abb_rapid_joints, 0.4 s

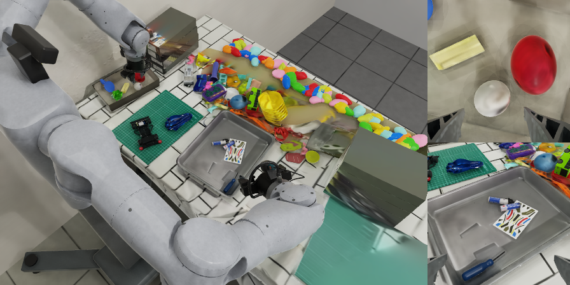R joints -14 0 -17 -83 58 -15 59, 357 -353 188, 34 72 -60, 91 -43 -1, 78. L joints -16 -66 73 -81 118 -22 32, 430 295 60, -1 17 -98, 100 9 0, 45. Camera -79 -604 1050, 41 39 -82, 69 -73 0
T_ROB_R: MoveAbsJ [-14.1,-0.1,-17.3,-83.0,58.1,-15.0,58.6], vmax, fine, tool0;
T_ROB_R: g_MoveTo 78.4;
T_ROB_L: MoveAbsJ [-16.4,-66.0,73.5,-80.9,117.6,-22.3,32.3], vmax, fine, tool0;
T_ROB_L: g_MoveTo 44.8;

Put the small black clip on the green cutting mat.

T_ROB_L: MoveAbsJ [-21.2,-67.6,65.3,-85.0,105.5,-32.4,30.3], vmax, fine, tool0;
T_ROB_L: g_MoveTo 45.5;
